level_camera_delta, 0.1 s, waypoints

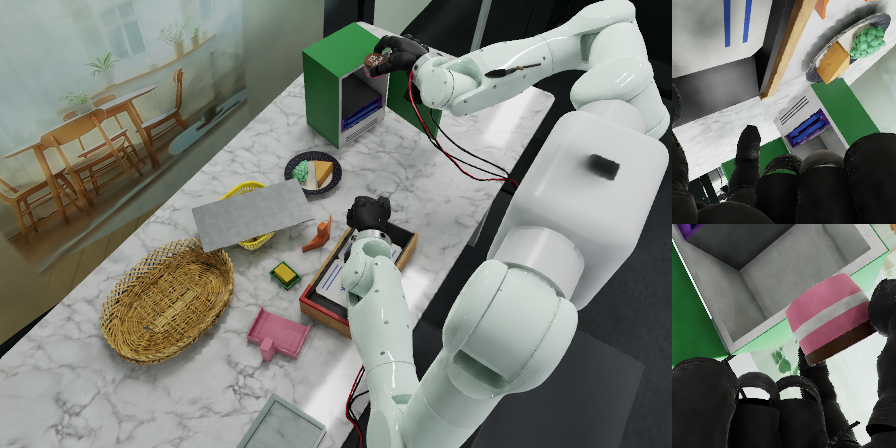R 92 798 1002, -87 45 21, -20 6 -98, 48, tips -8 -112 203, -5 -172 194, -9 -130 105, 7 -131 92, 23 -123 99. L 80 1005 705, 2 92 40, -10 -39 91, 58, tips -44 110 208, -44 184 193, -21 130 100, -12 126 86, 11 123 92. Camera 1079, 0 82 57, 100 0 0

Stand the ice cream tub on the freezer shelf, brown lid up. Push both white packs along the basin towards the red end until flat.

R501501499500500500480t500500500i500499500 L497505491499499501501t500500500i500500500
